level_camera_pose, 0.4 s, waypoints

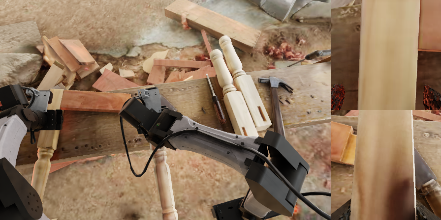R -44 694 309, -10 78 61, 98 -2 18, 47. L -408 751 313, -8 91 41, 100 8 3, 81. Camera 799, 0 91 42, 100 0 0
R489674327490578561598498518047 L398688328492591541600508503081

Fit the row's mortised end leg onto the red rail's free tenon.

R490673328492577564599496517003 L398693331490591541599510501080
